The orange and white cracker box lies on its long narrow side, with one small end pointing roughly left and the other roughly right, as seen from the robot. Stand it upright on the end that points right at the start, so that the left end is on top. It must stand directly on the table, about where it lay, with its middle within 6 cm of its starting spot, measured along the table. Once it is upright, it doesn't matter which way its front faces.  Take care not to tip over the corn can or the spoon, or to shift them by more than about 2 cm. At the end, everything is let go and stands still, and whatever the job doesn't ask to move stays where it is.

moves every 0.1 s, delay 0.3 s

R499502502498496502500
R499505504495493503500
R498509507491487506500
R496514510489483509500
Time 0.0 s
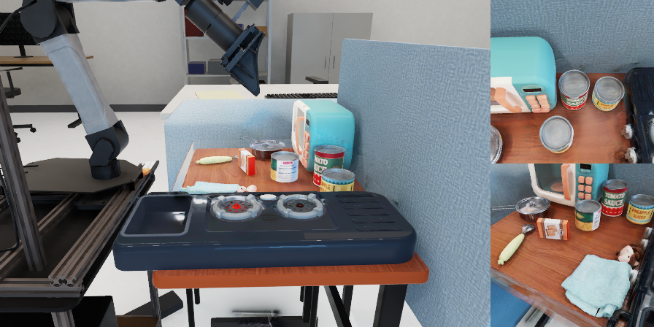C521 R507530437575566500502498400074

R497518512487480511500
R498520512486478511500
R498520513486477511495
R497520512486477511495
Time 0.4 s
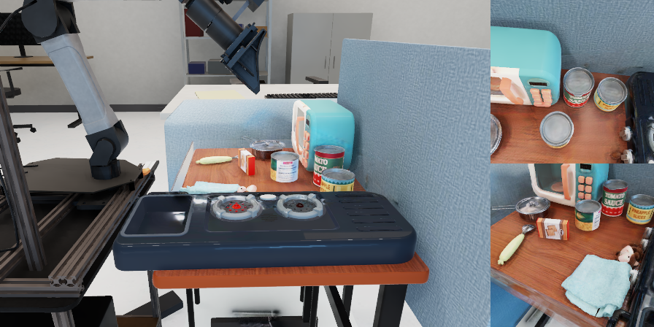C521 R506531438572569503512491401074

R498519512486477511500
R498519512486477511500
R498519512487477511500
R497519512487477511500
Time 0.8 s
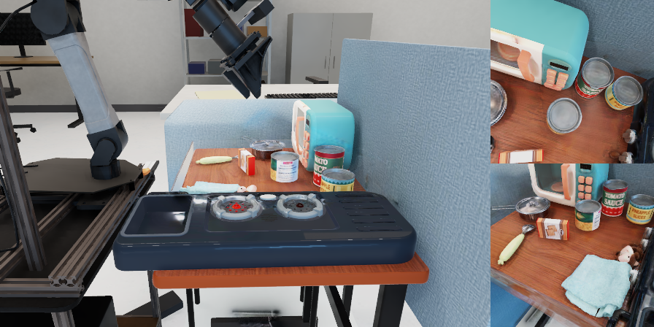C521 R505535441564576507534480408067

R497519512486477511500
R497519512486477511500
R498518510486477511495
R498518509486478511495
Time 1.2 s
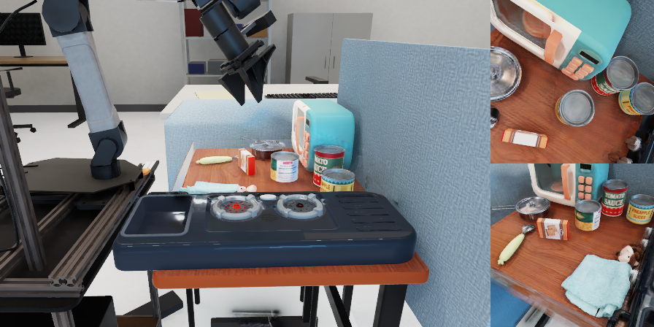C521 R504538444556583509552474419068

R498518509485478510500
R497519508485478510500
R497518507484478510500
R498518506484478510500
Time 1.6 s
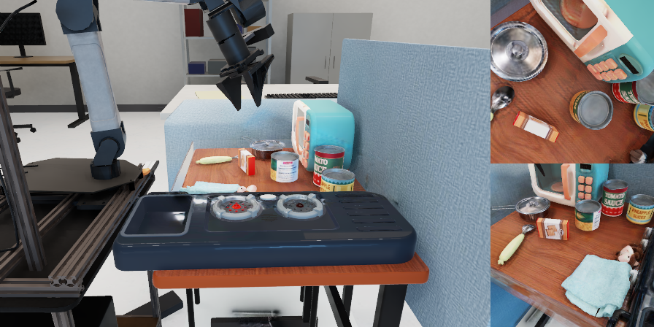C521 R503542449545589511572471436060

R498518506484478510500
R498518506484478510500
R498518506484479510496
R498517505484480510500
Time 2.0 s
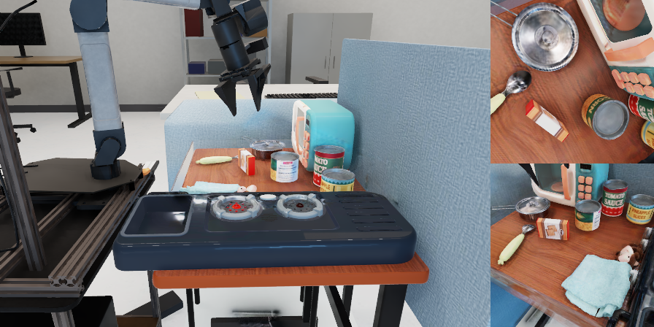C521 R501546452534594507587472460063

R499514503487485508500
R500512501489486507500
R499511501490487507500
R498512502489486507500
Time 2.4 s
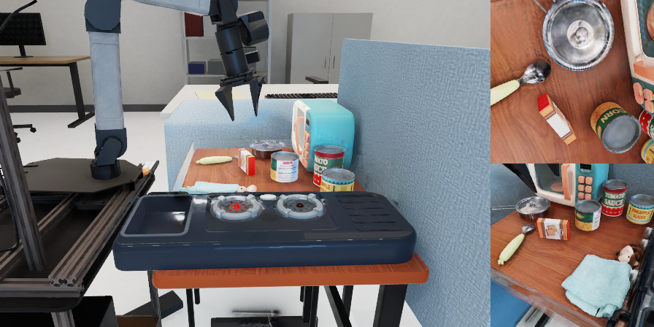C521 R500550455525597501595476483057

R498513502490489507500
R498513502490489507500
R498512501491489507500
R498510501492492505500
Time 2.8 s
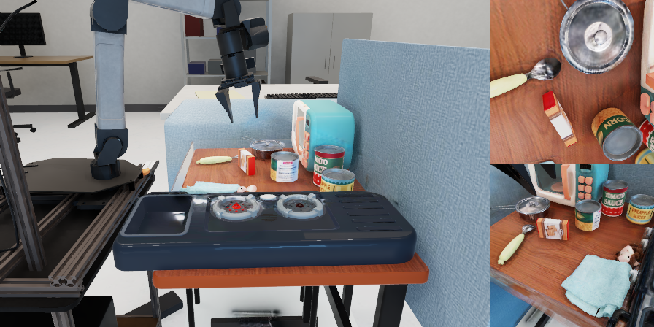C521 R500551456521598497597478494058

R499509499494495504500
R499508498495497504500
R499508498496498504500
R498508498496498504500
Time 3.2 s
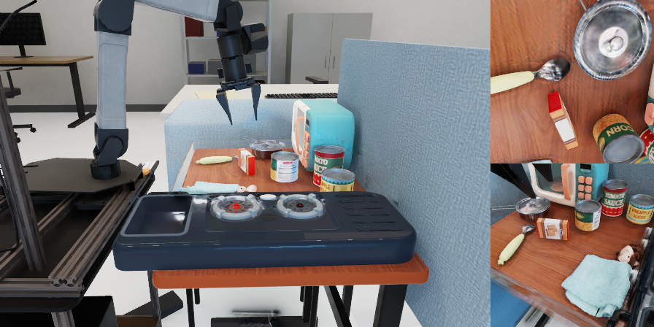C521 R500553457518598493598482505058

R498508498496498504500
R498507498497498503500
R499504499498499502500
R499502499
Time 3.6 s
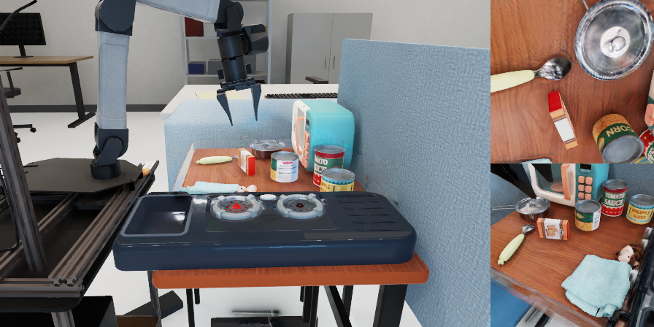C521 R500553457518598492598483506058

R499502500
hold
hold
hold
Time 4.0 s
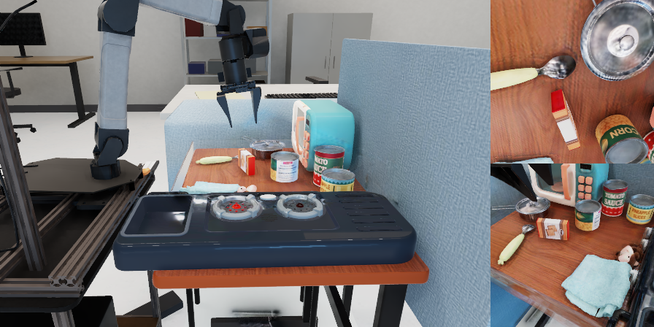C521 R499555457516598489599485508058

hold
R497509500497496502500
R495518500495492504500
R495530500491487506500
R496540499489485508500
R496541497489485508500
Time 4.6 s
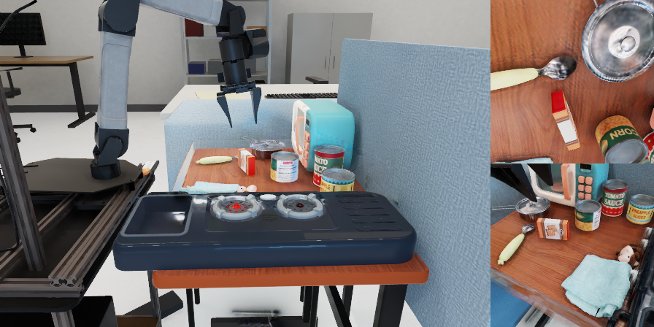C521 R499555457515598489598486510058

R496536496490487507500
R496529496492490506500
R497521497495493504500
R497519497496495503500
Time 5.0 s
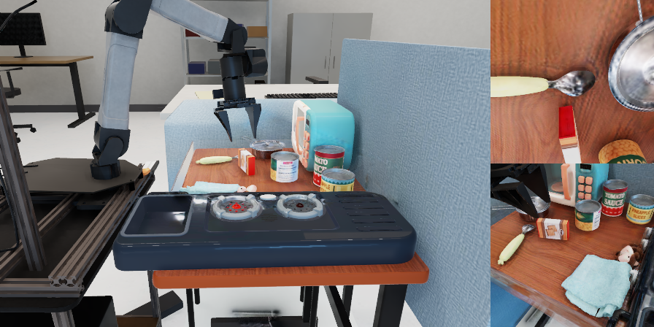C521 R499564458512598482597493523058

R497518497497496502500
R496518497497496503500
R495517496497497503500
R495513497497498502500
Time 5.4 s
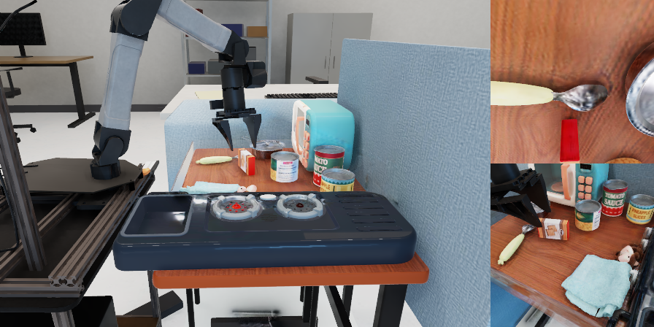C521 R500571458510597478595498532058

R496513497498498502500
R497514498498498502500
R498515498498499502500
R497514497498499502500
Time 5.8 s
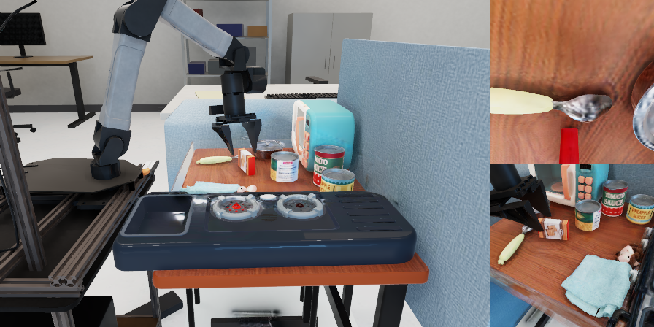C521 R500574458509597476594499535058

R496511497498499502472
R495508496499500502472
R495507496499500502485
R495507497499500502506
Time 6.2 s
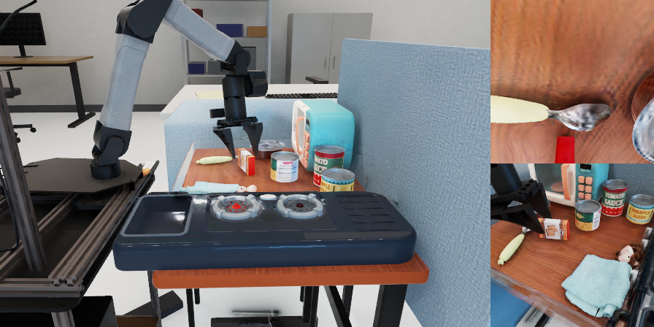C521 R501576459509596475593500536051

R495507497
R496506497
R497504498
R499502499
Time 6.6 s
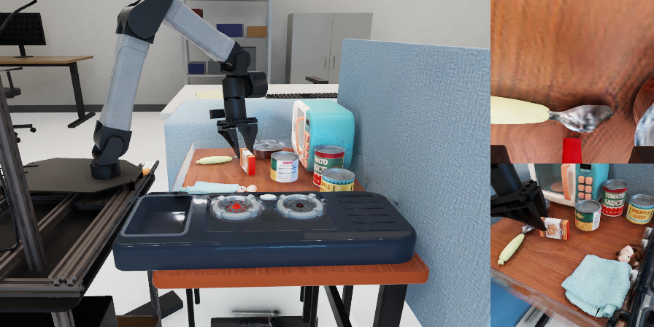C521 R500577459509596475593501536029

hold
R500500500500500500472
R500500500500500500472
R500500500500500500486
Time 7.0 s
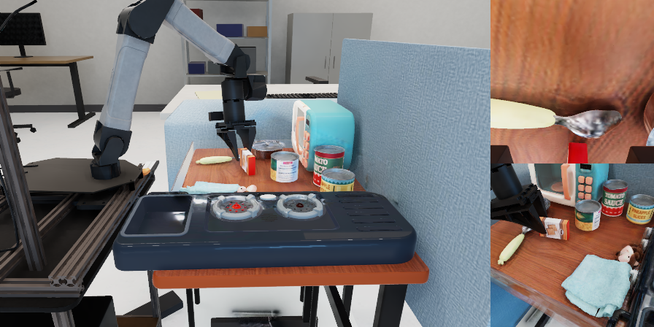C521 R499578458508596474593502536028

R500501500500500500487
R500500500500500500487
R500500500500500500487
hold
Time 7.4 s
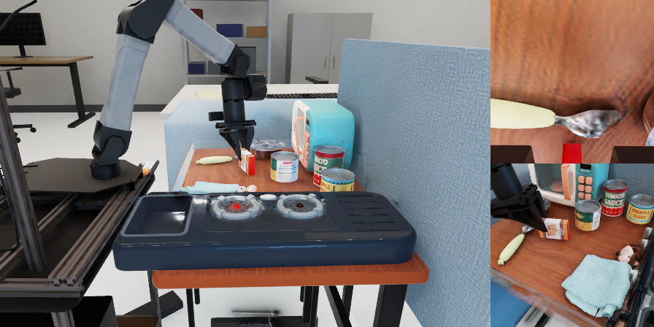C521 R499578458508596474593502536014

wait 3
R500492500505501500490
R501484501509502501490
R500478503516504501490
R502472504523506501490
R504469507528506499490
R505469510529506499490
R504470511530505499490
R504472511530505499490
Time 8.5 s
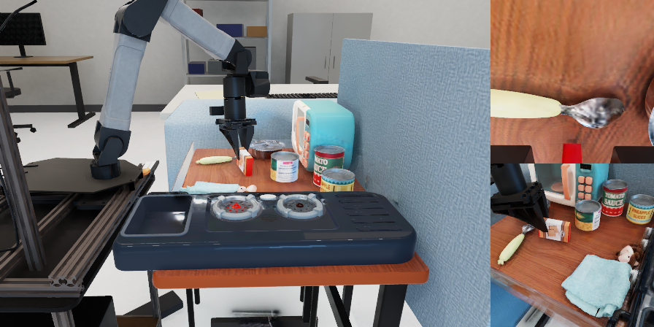C521 R498576456503599485595502532014

R504473511530505498490
R503474511530505498490
R501476511529505499490
R500479510529504499490
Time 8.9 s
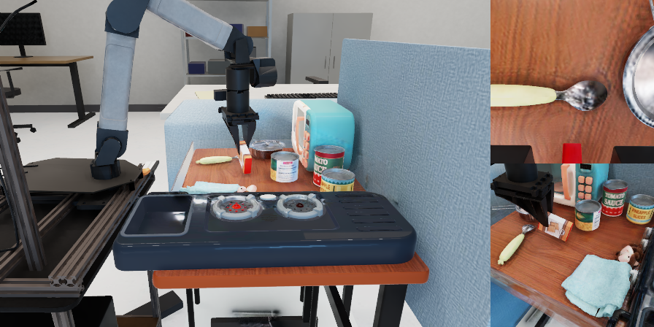C521 R499572456500600510597497524014

R499481509529504499490
R498482509529504499490
R500483509529505499490
R501483510529505498490
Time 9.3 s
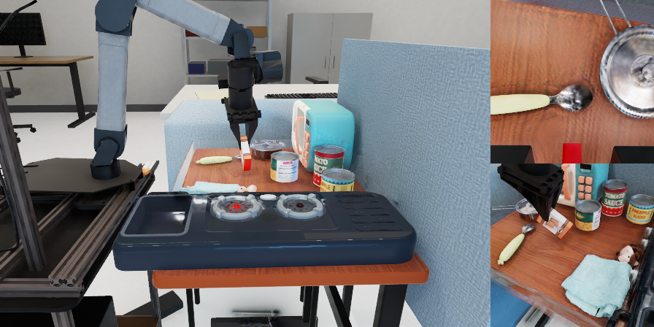C521 R499569456500594535599494515014

R501483509529505498490
R501483509529505498490
R502485509529505497490
R503487509529505498490
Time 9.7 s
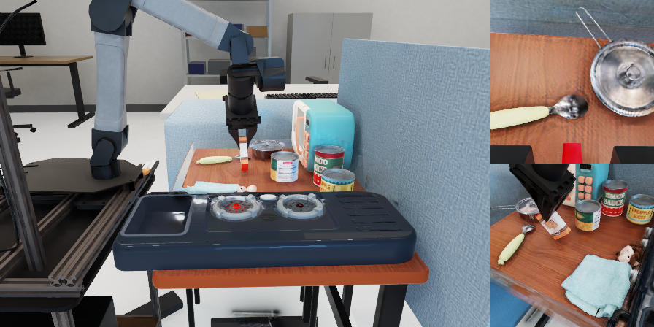C521 R499569456501582558600495505014

R502490508529505499490
R503492507529505500490
R503494507528505500490
R504494507528506499490
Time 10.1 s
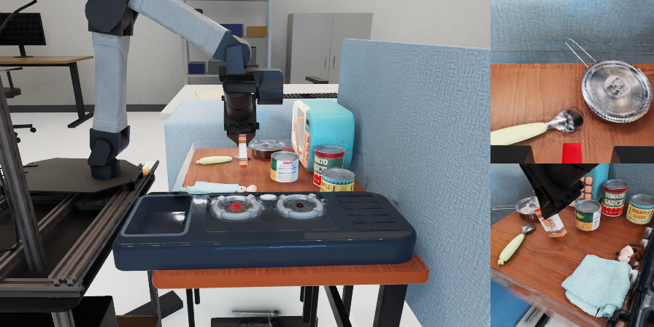C521 R499567456506564577600495497014

R503493506525505499490
R504492505522505498490
R505491503515503497490
R503491502510502497490
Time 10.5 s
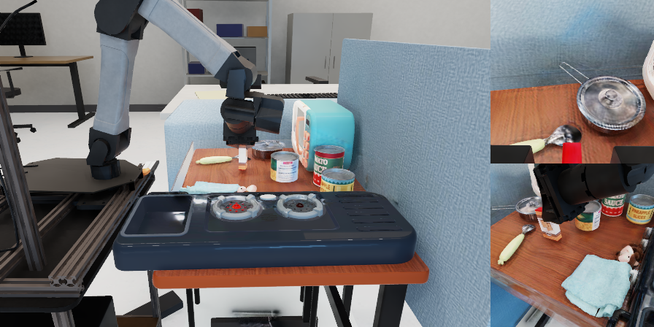C521 R499569457509543590599500490014

R503491501506502497490
R504491500504502497490
R503492499503502499490
R502493499503502499490
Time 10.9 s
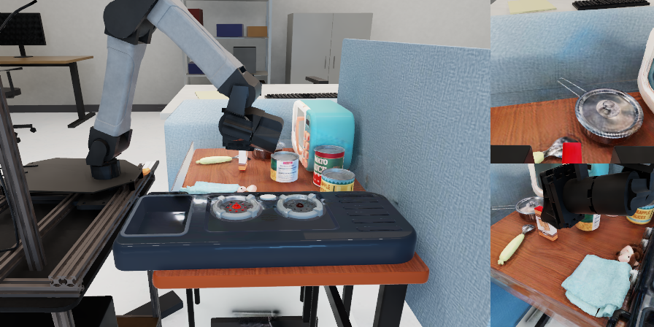C521 R499569458511530595599501488014

R503494499
R502495500
R501496500
R501497500
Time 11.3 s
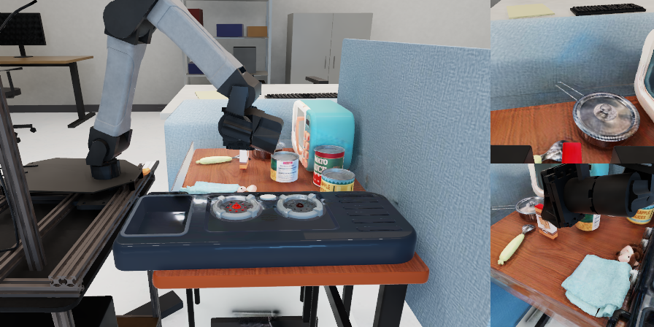C521 R500568458513528595599500487014

R501498499
hold
hold
hold
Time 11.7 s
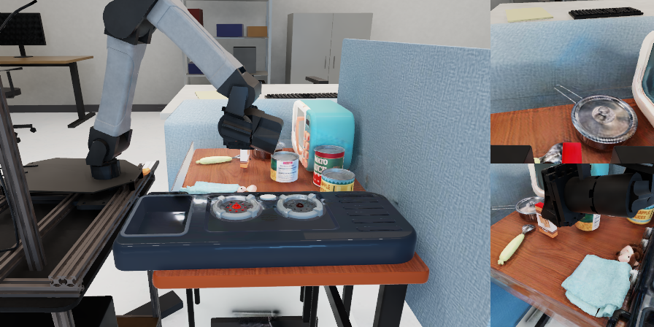C521 R500568458514526595599500486014

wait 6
R501502500
R501505500
R501507500
R500510500
R498510500
R497510501
R497509501
R496509501
R496509501500500503490
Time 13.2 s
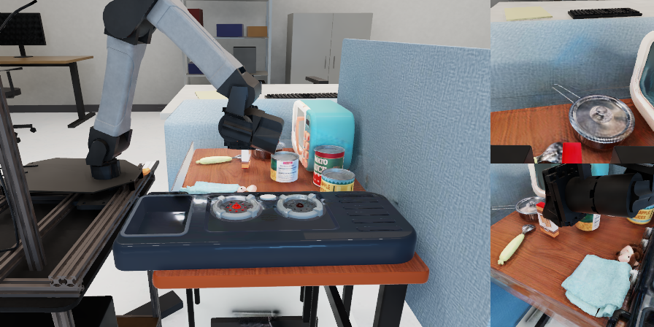C521 R501568458514527595599498486014

R496509501500500503490
R495509501500500503490
R496507501500500503490
R497506501
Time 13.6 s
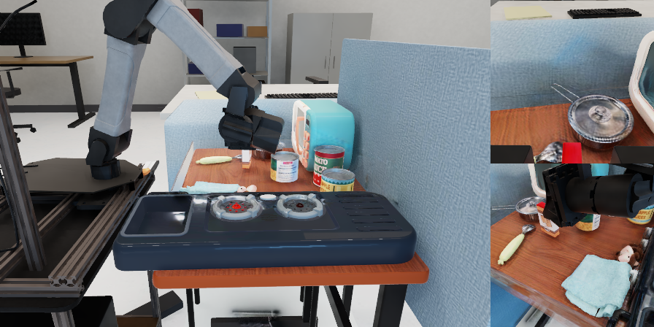C521 R501568458514527595599497486014

R499504500
R498503500
R499502500
hold
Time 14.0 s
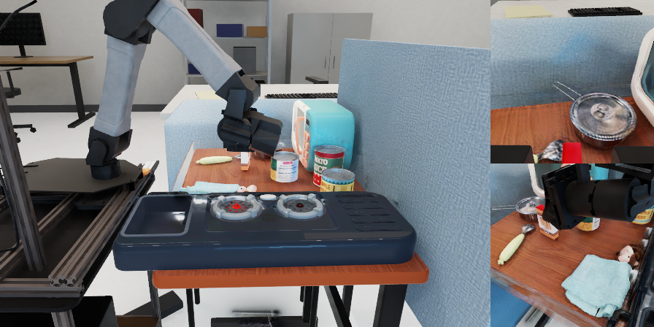C521 R500569458514527595599498486014

R499501500500500501540
R499501500500500501540
R500501500500500501537
R500500500500500500515
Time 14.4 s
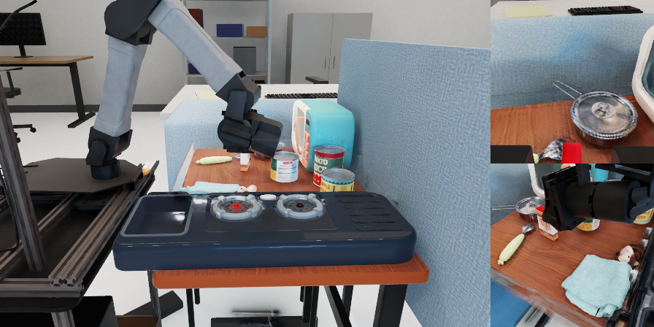C521 R500570458514527595599499486017

hold
hold
hold
hold
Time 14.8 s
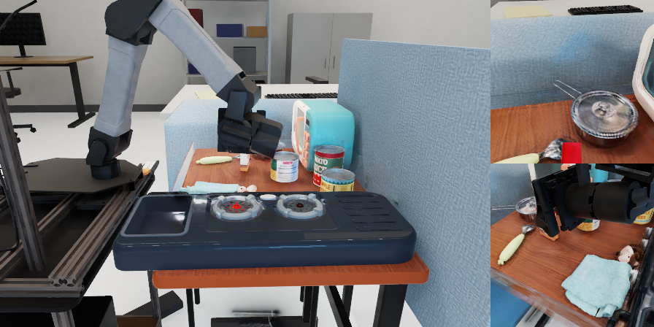C521 R500570458514527595599500486056

hold
R501494493500502500500
R502487487499504500500
R501478477499507499500
R502468471499509496500
R505462470497508491500
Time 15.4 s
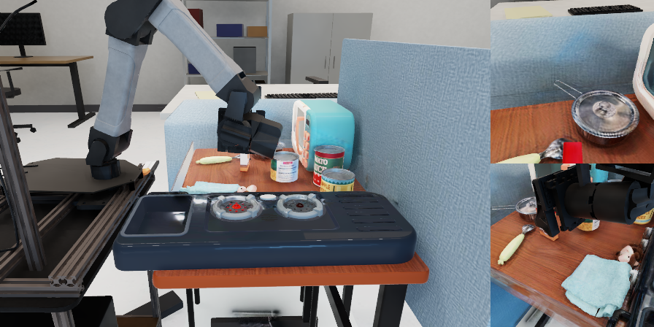C521 R500570458514526595599501485056

R508461473496507488500
R508472482496504488500
R508481490496501490500
R507486495497499491500
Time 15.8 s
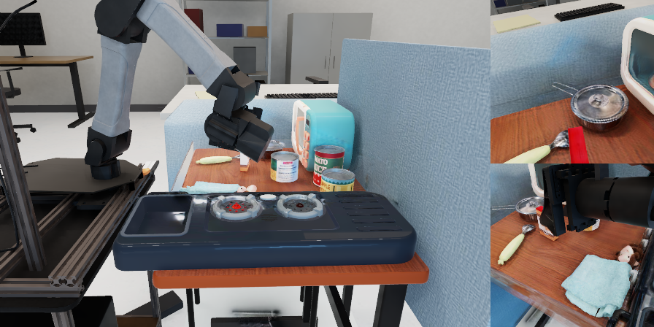C521 R497564450522526594596510474056

R507487496497499492500
R507488496497500492500
R507489496497500492500
R506490497498500493500
